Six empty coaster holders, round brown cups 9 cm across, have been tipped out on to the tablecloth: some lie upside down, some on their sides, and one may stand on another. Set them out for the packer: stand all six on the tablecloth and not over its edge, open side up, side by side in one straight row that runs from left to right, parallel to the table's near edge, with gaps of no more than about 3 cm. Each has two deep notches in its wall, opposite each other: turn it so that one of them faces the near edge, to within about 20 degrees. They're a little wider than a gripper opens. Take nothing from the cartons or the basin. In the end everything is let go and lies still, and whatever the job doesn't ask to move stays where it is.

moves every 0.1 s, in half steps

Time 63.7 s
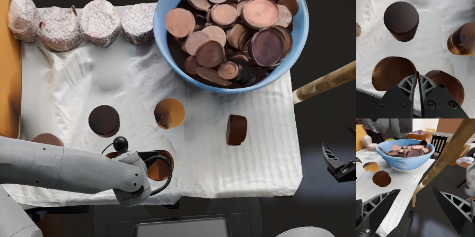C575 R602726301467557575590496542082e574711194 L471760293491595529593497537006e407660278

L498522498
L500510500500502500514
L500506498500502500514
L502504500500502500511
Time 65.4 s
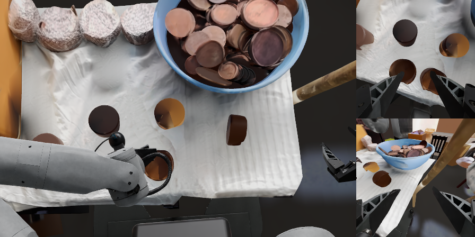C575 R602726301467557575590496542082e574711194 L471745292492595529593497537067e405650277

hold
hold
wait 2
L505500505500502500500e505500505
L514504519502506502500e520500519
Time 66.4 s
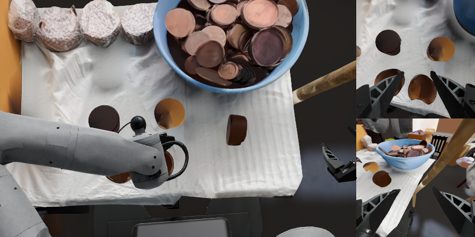C575 R602726301467557575590496542082e574711194 L484746304491594532597502524067e419650287

L629498557503526505500e616508558
L649494547502528502500e628508550
L662490527500528500500e633510539
L668486510498526498500e634512525
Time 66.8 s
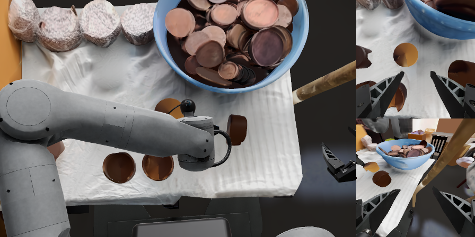C575 R602726301467557575590496542082e574711194 L513744313495594534600503505067e443651296

L664484488497524497500e626512513
L651482475497522495500e614510502
L628484466497518495500e595508496
L597488470497514497500e573508493
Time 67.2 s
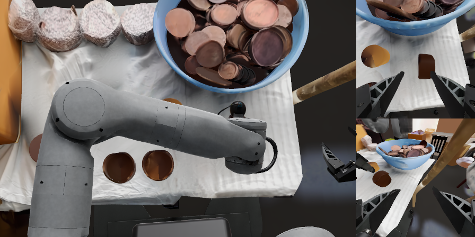C575 R602726301467557575590496542082e574711194 L540741309502595532600501491067e463653297

L560492478497508497500e544506493
L525496489e517502498
L507500497
hold
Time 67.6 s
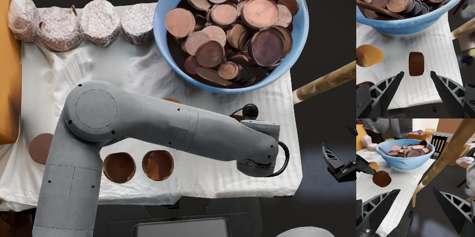C575 R602726301467557575590496542082e574711194 L545740307504595531599500488067e468654296

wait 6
L502516502
L505530507
L501554515
L500566520
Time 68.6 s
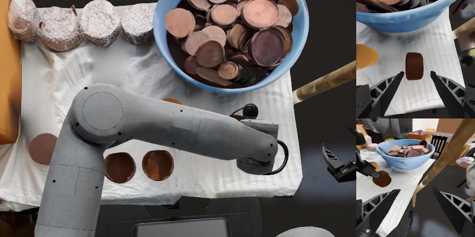C575 R602726301467557575590496542082e574711194 L546747309505595531599499488067e469657296

L497550514
L497526505
L500510502500500500460e498518498
L498504502500500502460e496514499
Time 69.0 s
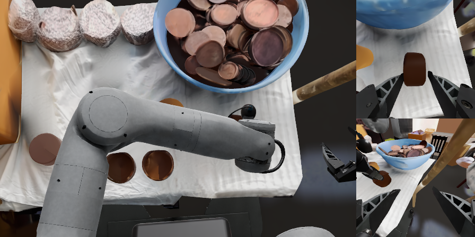C575 R602726301467557575590496542082e574711194 L546752310504595530599499488051e470661295

L498502502500500502460
L497500503500500500460
L497500503502500500460
L498500502502500500460
